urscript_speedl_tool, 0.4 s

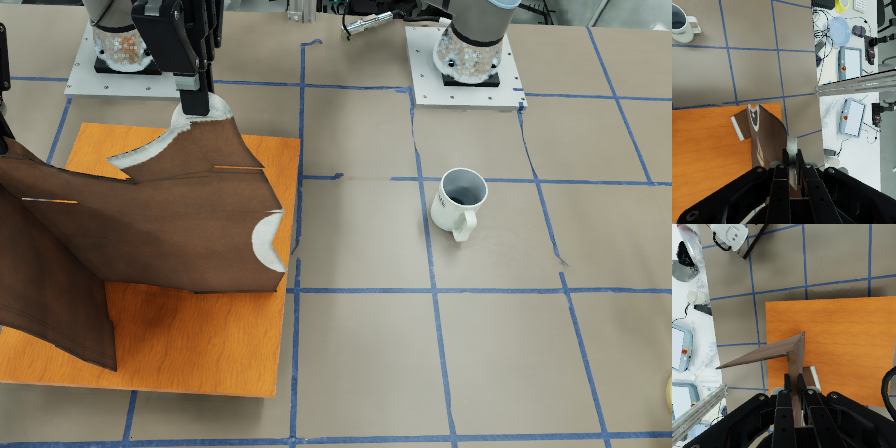R -294 377 295, -1 98 -20, 4 20 98, 11. L -95 310 293, 2 91 -41, -10 -41 -91, 11. Camera 799, 6 87 49, 100 -7 0

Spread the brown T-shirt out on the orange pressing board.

speedl(in_tool([0.022, 0.054, 0.002, 0.03, -0.01, -0.01]), a=5) # right
rq_move(254) # right
speedl(in_tool([-0.024, -0.054, -0.008, 0.03, 0.00, -0.02]), a=5) # left
rq_move(255) # left
